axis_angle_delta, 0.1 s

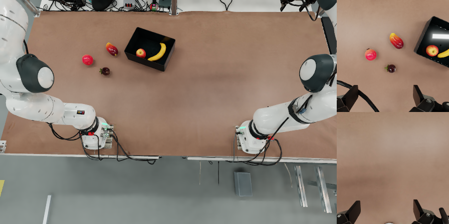R 526 -570 482, -7 -2 -100, -4 -100 2, 89. L 514 499 518, 3 3 -100, 5 -100 -3, 90. Camera -206 13 1176, 27 2 -96, 3 -100 -1

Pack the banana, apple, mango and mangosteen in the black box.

left position: 2.0 -2.5 -2.4; rotation: -0.16 0.03 -0.99 3.1
